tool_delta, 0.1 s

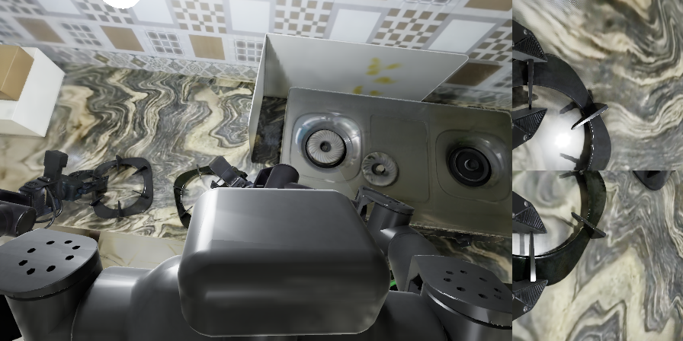R -122 928 241, -43 80 43, 71 0 71, 56. L -557 931 245, 18 85 49, 94 0 -34, 56. Camera 959, 0 96 28, 100 0 0

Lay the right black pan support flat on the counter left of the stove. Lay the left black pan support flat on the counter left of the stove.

R505499503500501500488 L505499502500501500488
